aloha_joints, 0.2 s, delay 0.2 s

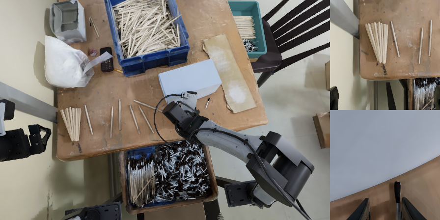R joints 41 111 61 -13 31 49, 372 -105 14, 63 -14 -77, -26 -97 -3, 32. L joints 14 78 98 -84 6 12, 276 359 294, 45 -1 -89, 0 -100 1, 98. Camera 150 12 760, 29 -4 -96, -15 -99 0
[0.241, 1.361, 1.708, -1.469, 0.113, 0.207, 1.00, 0.710, 1.941, 1.061, -0.225, 0.542, 0.853, 0.32]

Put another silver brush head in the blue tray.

[0.241, 1.361, 1.708, -1.469, 0.113, 0.207, 1.00, 0.712, 1.946, 1.024, -0.230, 0.546, 0.856, 0.20]
